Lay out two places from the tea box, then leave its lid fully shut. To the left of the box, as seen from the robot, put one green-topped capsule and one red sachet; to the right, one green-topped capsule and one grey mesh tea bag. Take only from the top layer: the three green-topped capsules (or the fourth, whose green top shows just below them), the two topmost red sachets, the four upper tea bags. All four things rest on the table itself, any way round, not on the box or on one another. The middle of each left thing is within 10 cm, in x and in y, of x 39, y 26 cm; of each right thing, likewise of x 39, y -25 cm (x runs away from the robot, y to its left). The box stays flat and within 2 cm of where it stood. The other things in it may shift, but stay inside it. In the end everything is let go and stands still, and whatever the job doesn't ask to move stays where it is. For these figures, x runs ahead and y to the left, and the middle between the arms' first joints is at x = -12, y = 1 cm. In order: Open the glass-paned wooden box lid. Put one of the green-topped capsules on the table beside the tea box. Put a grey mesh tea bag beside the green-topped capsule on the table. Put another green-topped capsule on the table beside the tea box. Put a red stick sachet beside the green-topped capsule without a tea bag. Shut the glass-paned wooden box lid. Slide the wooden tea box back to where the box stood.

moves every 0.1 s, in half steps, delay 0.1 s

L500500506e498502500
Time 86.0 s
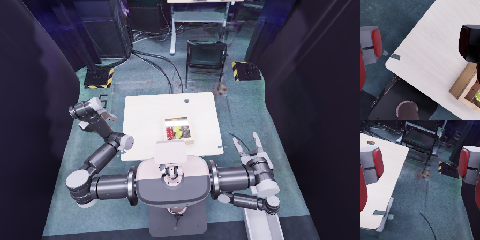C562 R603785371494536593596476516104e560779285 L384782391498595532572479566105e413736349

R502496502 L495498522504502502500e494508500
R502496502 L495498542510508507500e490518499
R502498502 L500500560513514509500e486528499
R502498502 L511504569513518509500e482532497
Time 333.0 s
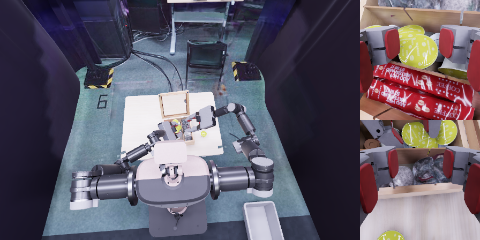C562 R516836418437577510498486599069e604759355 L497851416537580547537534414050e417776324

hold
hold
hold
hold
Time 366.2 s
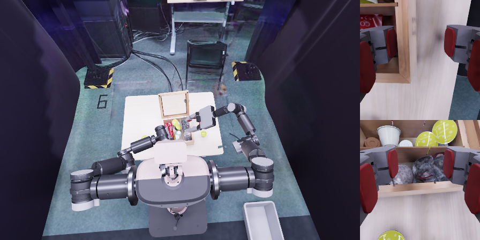C562 R516836418437577509498486599068e604759355 L483857380511599509512508401068e424762335

L500518500
L499510510
L497502518
Re502502498 L499498512e504490506
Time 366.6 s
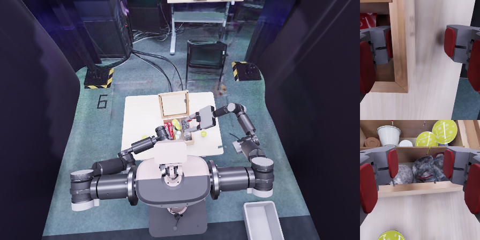C562 R516836418437577509498486599069e604759355 L483860381511599509512507401068e425762335

L497500510
L497500514
L499498510
hold
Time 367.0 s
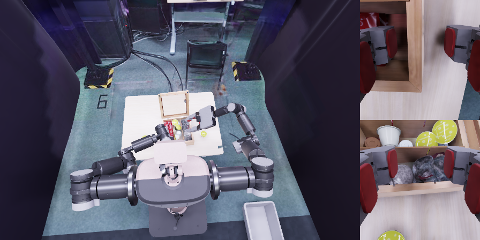C562 R516836418437577509498486599070e604759355 L482860384511599509512507401068e425760336

L500488496
L501478490
L503456490
L503434492
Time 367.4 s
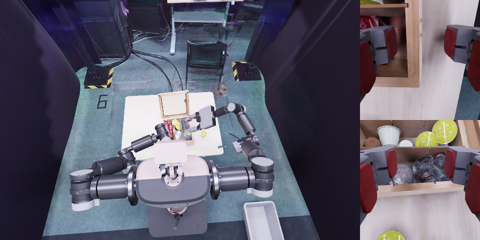C562 R516836418437577509498486599070e604759355 L483856383511599508512507401068e425759336

Re502502498 L502456498e499490508
L502452502
Re502502498 L500464502e497484512
L504450502
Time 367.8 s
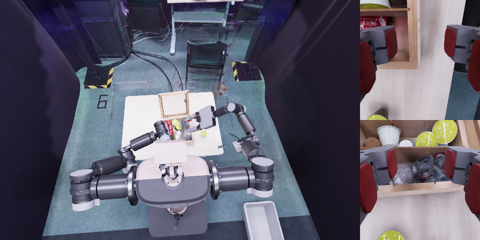C562 R516836418437577509498486599070e604759355 L483846382511599508512507401068e425757338

L500464500
L502486504
hold
hold
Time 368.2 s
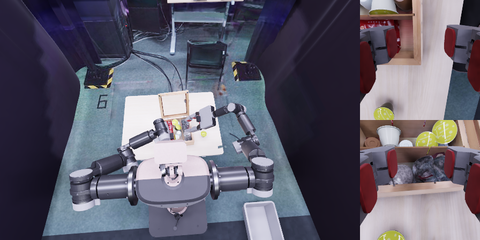C562 R516836418437577509498486599067e604759355 L483840382511599509512508401068e425755339

hold
hold
hold
hold
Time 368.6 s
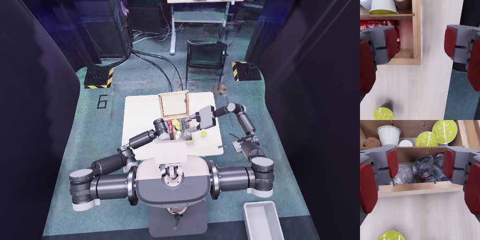C562 R516836418437577509498486599068e604759355 L483840382511599509512508401068e425755339

hold
hold
hold
hold
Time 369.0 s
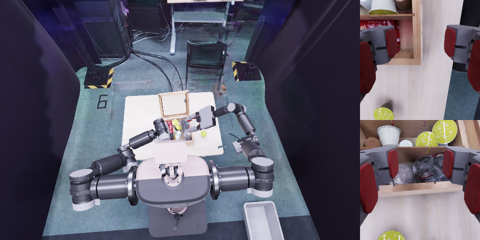C562 R516836418437577509498486599069e604759355 L483840382511599509512508401068e425755339

hold
hold
hold
hold
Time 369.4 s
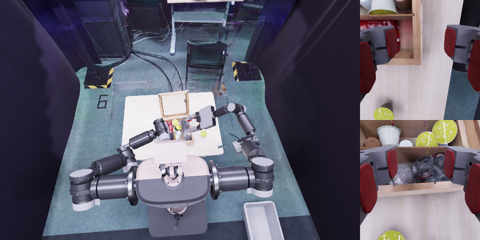C562 R516836418437577509498486599070e604759355 L483840382511599509512508401068e425755339

hold
hold
hold
hold
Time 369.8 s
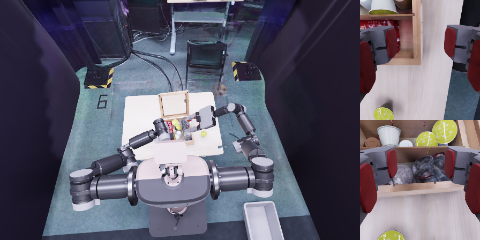C562 R516836418437577509498486599070e604759355 L483840382511599509512508401068e425755339

hold
hold
hold
hold
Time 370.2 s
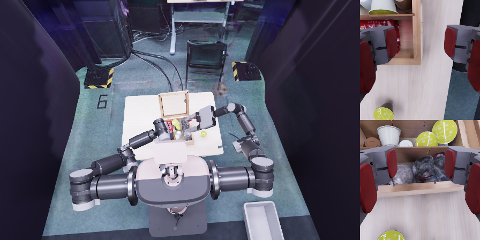C562 R516836418437577509498486599070e604759355 L483840382511599509512508401068e425755339

hold
hold
hold
hold
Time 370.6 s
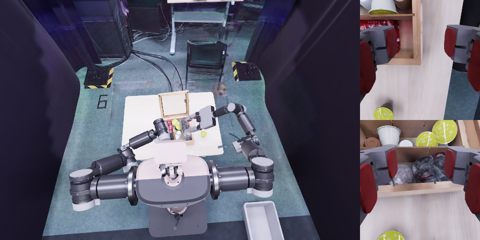C562 R516836418437577509498486599069e604759355 L483840382511599509512508401068e425755339

hold
hold
hold
hold
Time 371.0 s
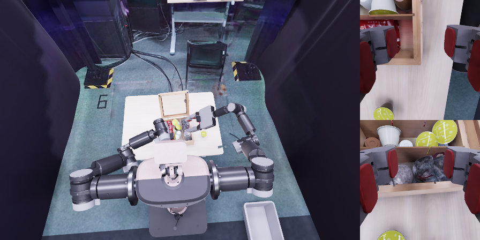C562 R516836418437577509498486599068e604759355 L483840382511599509512508401068e425755339

hold
hold
hold
hold
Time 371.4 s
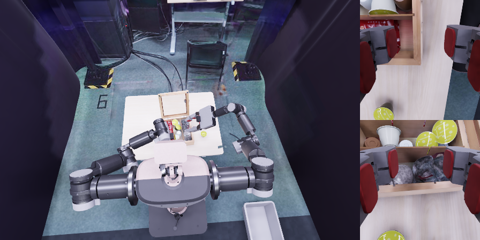C562 R516836418437577509498486599069e604759355 L483840382511599509512508401068e425755339

hold
hold
hold
hold
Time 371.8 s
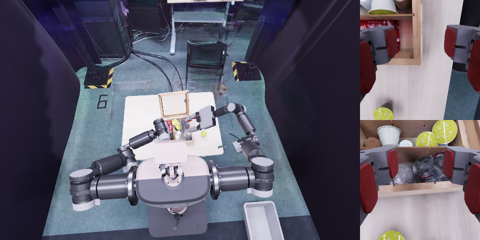C562 R516836418437577509498486599071e604759355 L483840382511599509512508401068e425755339

hold
hold
hold
hold
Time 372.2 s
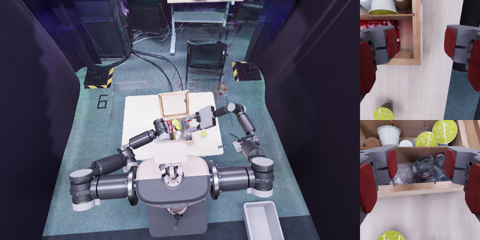C562 R516836418437577509498486599071e604759355 L483840382511599509512508401068e425755339

hold
hold
hold
hold
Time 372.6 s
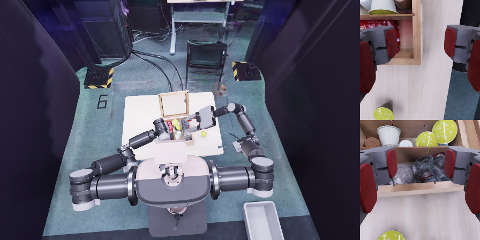C562 R516836418437577509498486599070e604759355 L483840382511599509512508401068e425755339

hold
hold
hold
hold
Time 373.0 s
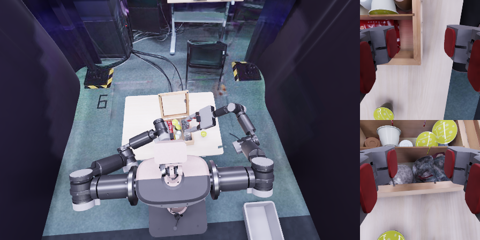C562 R516836418437577509498486599069e604759355 L483840382511599509512508401068e425755339

hold
hold
hold
hold
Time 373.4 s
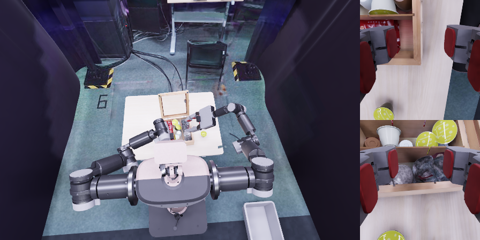C562 R516836418437577509498486599068e604759355 L483840382511599509512508401068e425755339

hold
hold
hold
hold
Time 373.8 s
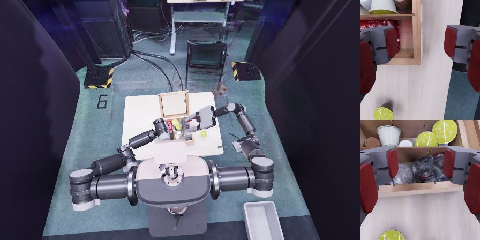C562 R516836418437577509498486599069e604759355 L483840382511599509512508401068e425755339

hold
L496492536508504501539
L491486570518510499539
L489488579520510499513
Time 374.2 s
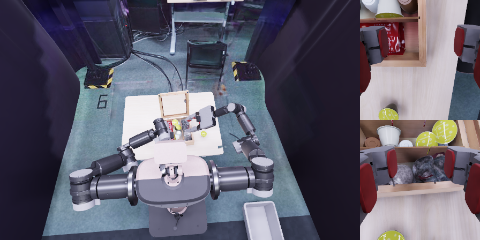C562 R516836418437577509498486599070e604759355 L483839387512598512510511401099e425754340

L487494575518510501500
L487500571518510501500
L487506569518508501500
L492504536510504501500
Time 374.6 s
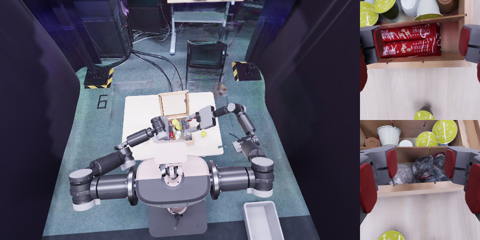C562 R516836418437577509498486599070e604759355 L481838404514595526502526404106e421754342

L495502508
hold
hold
hold
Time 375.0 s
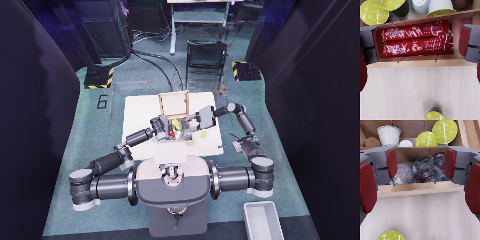C562 R516836418437577509498486599069e604759355 L480838406514595528502528404106e420755342

hold
hold
hold
hold
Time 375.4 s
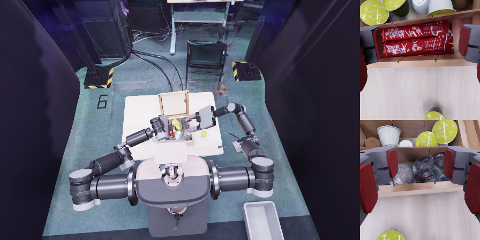C562 R516836418437577509498486599067e604759355 L480838406514595528502528404106e420755342

hold
hold
hold
hold
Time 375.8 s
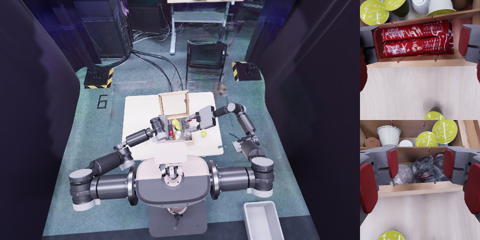C562 R516836418437577509498486599068e604759355 L480838406514595528502528404106e420755342

hold
hold
hold
hold
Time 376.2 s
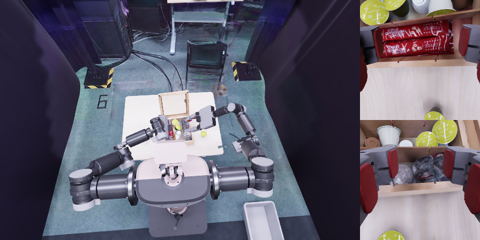C562 R516836418437577509498486599069e604759355 L480838406514595528502528404106e420755342

hold
hold
hold
hold
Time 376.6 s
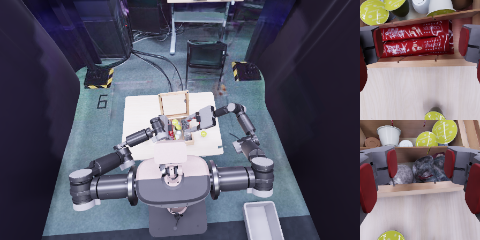C562 R516836418437577509498486599070e604759355 L480838406514595528502528404106e420755342

hold
hold
hold
hold
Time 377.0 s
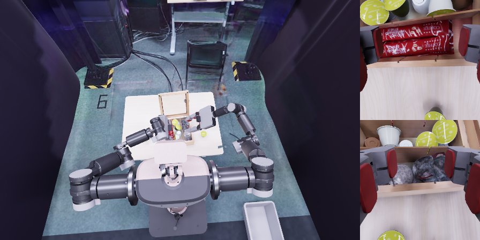C562 R516836418437577509498486599070e604759355 L480838406514595528502528404106e420755342

hold
hold
hold
hold
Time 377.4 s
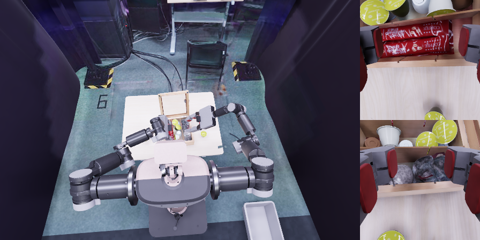C562 R516836418437577509498486599067e604759355 L480838406514595528502528404106e420755342

hold
hold
hold
hold
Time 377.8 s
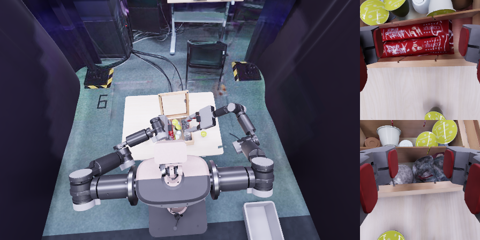C562 R516836418437577509498486599068e604759355 L480838406514595528502528404106e420755342

hold
hold
hold
hold
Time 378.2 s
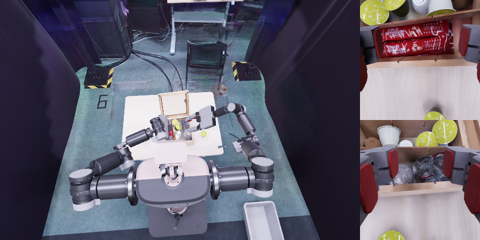C562 R516836418437577509498486599069e604759355 L480838406514595528502528404106e420755342

hold
hold
hold
hold
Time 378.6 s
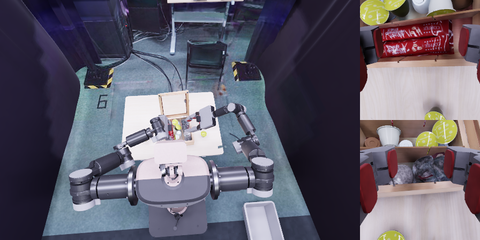C562 R516836418437577509498486599070e604759355 L480838406514595528502528404106e420755342

hold
hold
hold
hold
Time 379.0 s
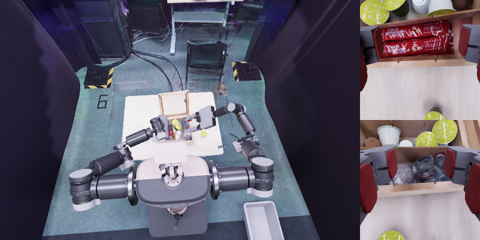C562 R516836418437577509498486599070e604759355 L480838406514595528502528404106e420755342

hold
hold
hold
hold
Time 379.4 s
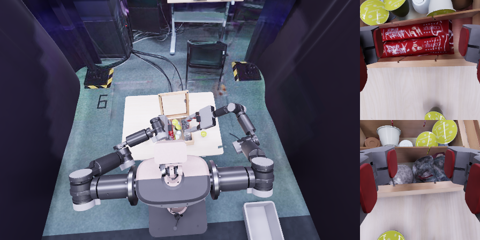C562 R516836418437577509498486599069e604759355 L480838406514595528502528404106e420755342

hold
hold
hold
hold
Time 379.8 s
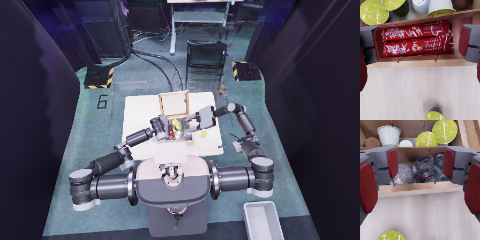C562 R516836418437577509498486599068e604759355 L480838406514595528502528404106e420755342

hold
hold
hold
hold
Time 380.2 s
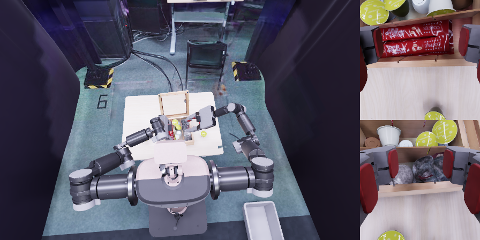C562 R516836418437577509498486599069e604759355 L480838406514595528502528404106e420755342

hold
hold
hold
hold
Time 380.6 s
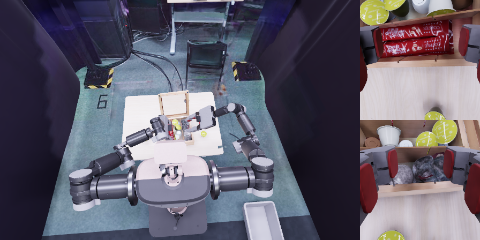C562 R516836418437577509498486599069e604759355 L480838406514595528502528404106e420755342

hold
hold
hold
hold
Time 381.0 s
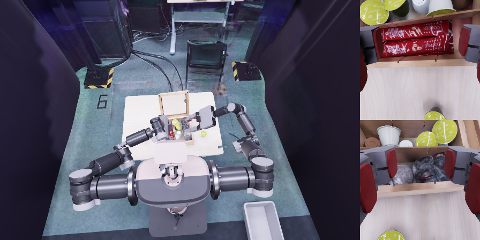C562 R516836418437577509498486599070e604759355 L480838406514595528502528404106e420755342

hold
hold
hold
hold
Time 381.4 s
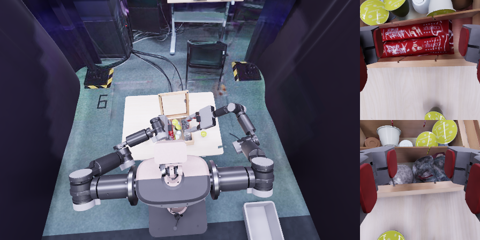C562 R516836418437577509498486599070e604759355 L480838406514595528502528404106e420755342

hold
hold
hold
hold
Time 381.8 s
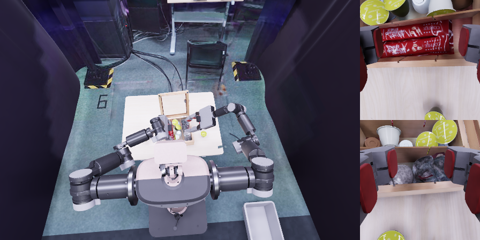C562 R516836418437577509498486599068e604759355 L480838406514595528502528404106e420755342

hold
hold
hold
hold
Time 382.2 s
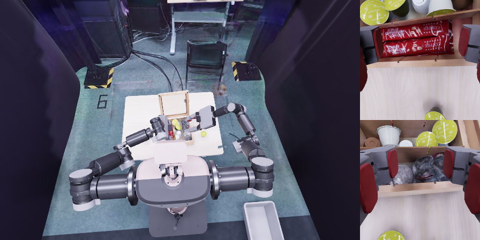C562 R516836418437577509498486599068e604759355 L480838406514595528502528404106e420755342

hold
hold
hold
hold
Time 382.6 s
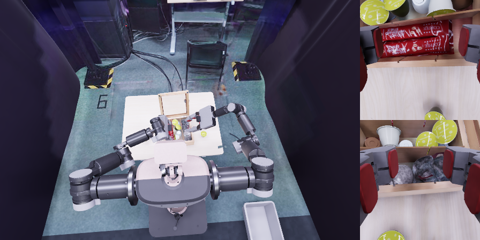C562 R516836418437577509498486599069e604759355 L480838406514595528502528404106e420755342

hold
hold
hold
hold
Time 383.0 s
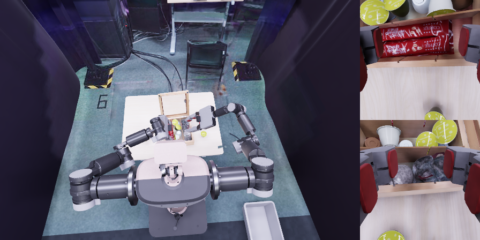C562 R516836418437577509498486599070e604759355 L480838406514595528502528404106e420755342

hold
hold
hold
hold
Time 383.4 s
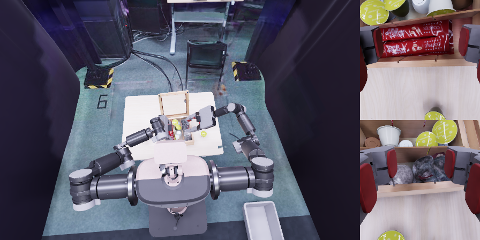C562 R516836418437577509498486599070e604759355 L480838406514595528502528404106e420755342

hold
hold
L496518504500496500500
L492538505500492500500
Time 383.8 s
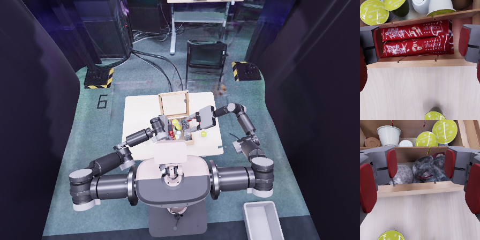C562 R516836418437577509498486599069e604759355 L480839406514595528502528404106e420755342

L490550503498488500500
L492552501498488502500
L494548502500490502500e519516481
L498540500500494500500e517518481
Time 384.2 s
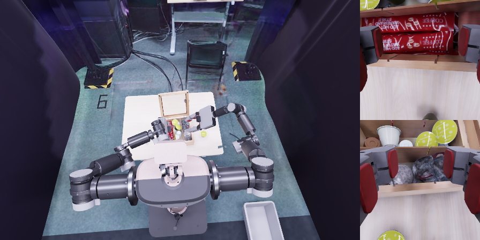C562 R516836418437577509498486599068e604759355 L477849408510595529509528404106e421757340

L498536498498496500500
L498528500500496500500
L500516502500500500500
L500512502500504500500
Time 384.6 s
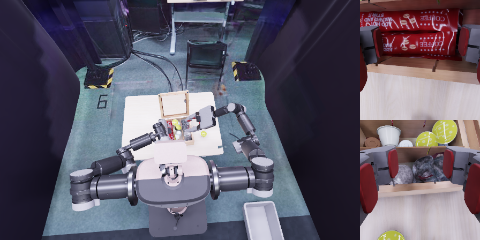C562 R516836418437577509498486599069e604759355 L477856408510595529512528405106e423759338

L500506502
hold
hold
hold
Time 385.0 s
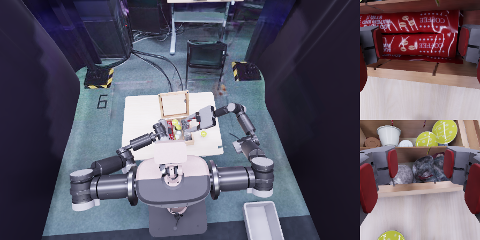C562 R516836418437577509498486599070e604759355 L478856408510595529511528405106e423759338

hold
hold
hold
hold
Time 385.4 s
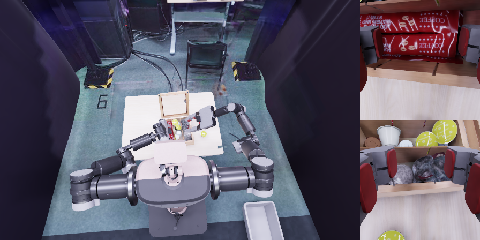C562 R516836418437577509498486599071e604759355 L478856408510595529511528405106e423759338

hold
hold
hold
hold
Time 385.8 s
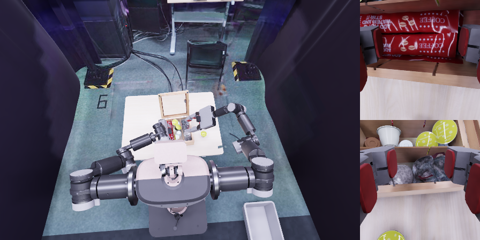C562 R516836418437577509498486599069e604759355 L478856408510595529511528405106e423759338

hold
hold
hold
hold
